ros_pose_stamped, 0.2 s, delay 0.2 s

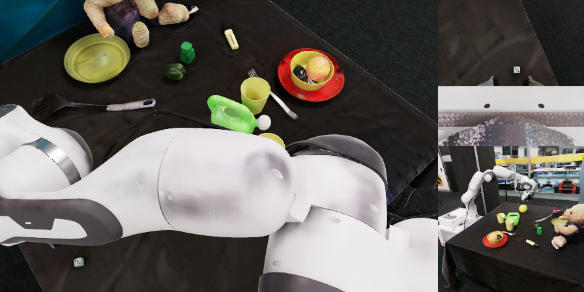R 537 379 96, -44 18 -88, 37 93 0, 37. Camera 244 245 761, 35 -30 -89, -64 -77 1
pose: {position: {x: 0.5370, y: 0.3786, z: 0.0964}, orientation: {x: -0.181, y: -0.952, z: -0.048, w: 0.242}}
gripper: {position: 0.0369}

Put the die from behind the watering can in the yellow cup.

pose: {position: {x: 0.5436, y: 0.3899, z: 0.0753}, orientation: {x: -0.199, y: -0.949, z: -0.049, w: 0.239}}
gripper: {position: 0.0356}
